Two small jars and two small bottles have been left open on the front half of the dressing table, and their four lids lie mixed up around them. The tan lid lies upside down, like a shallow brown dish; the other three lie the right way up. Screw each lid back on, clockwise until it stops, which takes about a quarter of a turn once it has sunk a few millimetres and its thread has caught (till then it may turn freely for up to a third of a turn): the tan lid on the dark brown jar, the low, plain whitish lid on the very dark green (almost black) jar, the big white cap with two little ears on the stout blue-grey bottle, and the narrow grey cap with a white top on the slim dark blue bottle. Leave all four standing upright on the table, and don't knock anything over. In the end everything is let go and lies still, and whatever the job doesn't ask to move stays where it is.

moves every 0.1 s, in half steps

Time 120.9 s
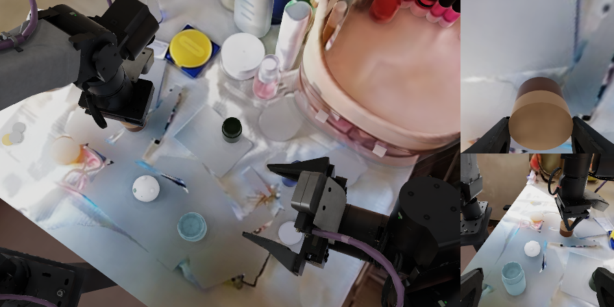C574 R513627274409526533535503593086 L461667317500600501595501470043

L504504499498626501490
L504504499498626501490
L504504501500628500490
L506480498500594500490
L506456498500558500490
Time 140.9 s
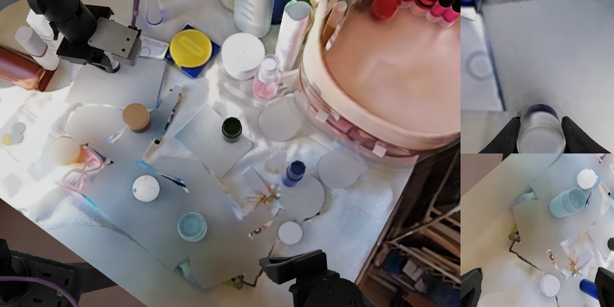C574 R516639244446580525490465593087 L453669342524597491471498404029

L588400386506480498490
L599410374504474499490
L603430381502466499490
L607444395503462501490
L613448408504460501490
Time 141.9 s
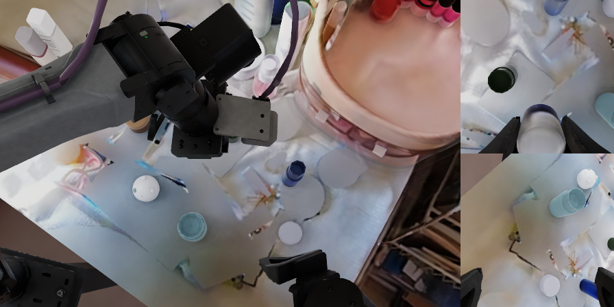C574 R516639244446580525490465593087 L502643299526596496493498400029

L627464477506456505490
L622468482504458505490
L607490487506462505490
L591514488506466505490
L546544492504474507490
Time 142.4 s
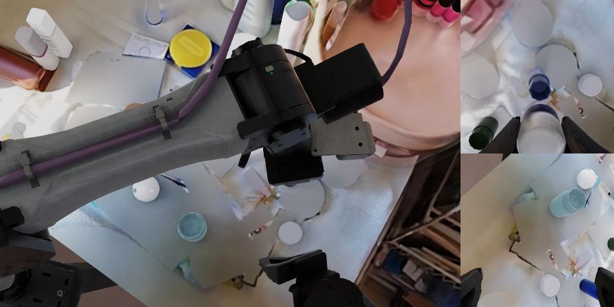C574 R516639244446580525490465593087 L530640291527596500511497401029

L519560500506482505490
L504540511508488500490
L505516522511490496490
L514492525512494492490
L507490521511494494490
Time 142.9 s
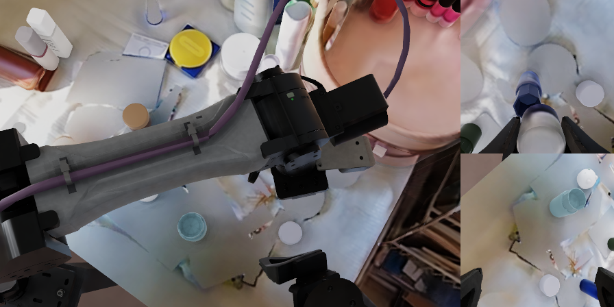C574 R516639244446580525490465593087 L532648288522598500517496402029

L506492519511496494490
L506490519511496494490
L506492519511496494490
L504492520511496494490
L504492520511496494490
L504492520511498494490
L504490518511498494490
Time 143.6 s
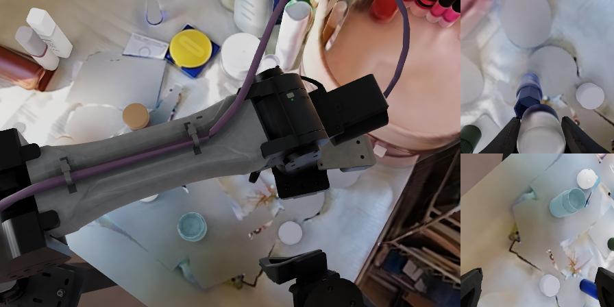C574 R516639244446580525490465593087 L532648288523597500517496402029

L502490518511498496490
L502490518510498497490
L502490518510498497490
L501490516510498497490
L501490516510498497490
L502490518510498497490
L502490518510498497490
L501490516510498497490
L501490516510498497490
L501490516510498497490
L502490518510498497490
L501490516510498497490
L501490516510498497490
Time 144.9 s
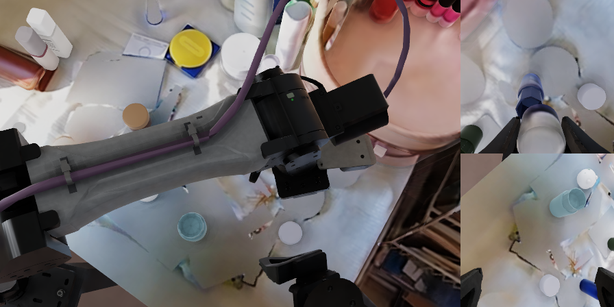C574 R516639244446580525490464593087 L532648289523597501518497402029

L502490514509498495490
L502490514507498496490
L502490514507498496490
L502490512507498496490
L502490512507498496490
L502490518508498498490
L501492525508496498490
L503492530508496498490
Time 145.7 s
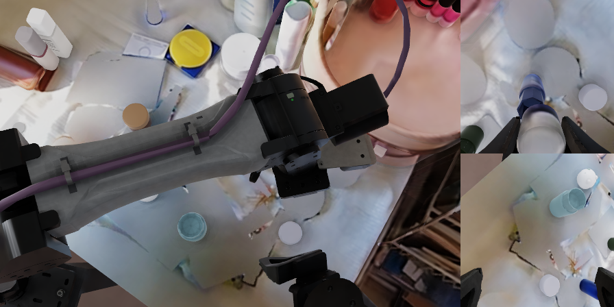C574 R516639244446580525490464593087 L532648289523597501518497402029

L505494534508496498490
L504494532508496498490
L502498527506496500490
L502504520506498498490
L506510519508498498490
